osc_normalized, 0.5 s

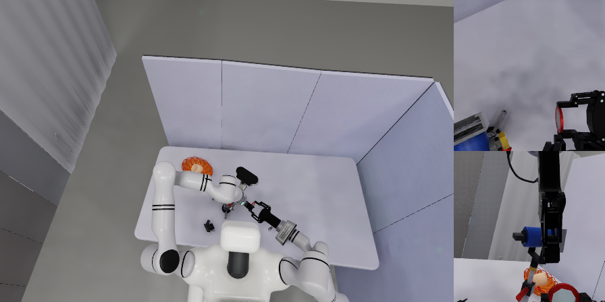R 295 -80 193, 59 80 -14, 80 -54 28, 41. L 283 -46 244, 14 -28 -95, -60 -79 14, 20. Camera -119 42 1399, 50 1 -86, 6 -100 2

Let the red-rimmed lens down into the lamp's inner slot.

[0.000, 0.000, 0.002, 0.000, 0.000, 0.000, 0.09, 0.081, -0.092, -0.121, 0.013, 0.005, 0.026, 0.40]
